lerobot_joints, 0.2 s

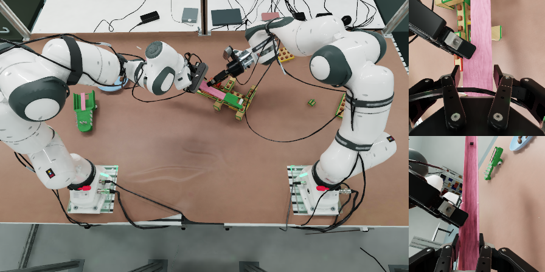R joints 22 32 5 -107 76 101 -75, 416 -30 195, -47 85 -24, 48 2 -88, 31. L joints -52 10 0 -129 -19 169 89, 412 7 207, 25 -44 -86, -77 46 -45, 54. Camera -268 -27 1087, 42 2 -91, 0 -100 -2
{"right_j1.pos": 22.3, "right_j2.pos": 32.3, "right_j3.pos": 4.7, "right_j4.pos": -107.5, "right_j5.pos": 76.0, "right_j6.pos": 101.4, "right_j7.pos": -75.0, "right_grip.pos": 35, "left_j1.pos": -51.9, "left_j2.pos": 10.2, "left_j3.pos": 0.4, "left_j4.pos": -129.0, "left_j5.pos": -18.8, "left_j6.pos": 169.1, "left_j7.pos": 88.6, "left_grip.pos": 61}

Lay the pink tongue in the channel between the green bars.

{"right_j1.pos": 22.3, "right_j2.pos": 32.3, "right_j3.pos": 4.7, "right_j4.pos": -107.4, "right_j5.pos": 75.9, "right_j6.pos": 101.4, "right_j7.pos": -75.0, "right_grip.pos": 0, "left_j1.pos": -52.7, "left_j2.pos": 3.8, "left_j3.pos": 1.9, "left_j4.pos": -131.8, "left_j5.pos": -15.9, "left_j6.pos": 165.3, "left_j7.pos": 86.2, "left_grip.pos": 65}
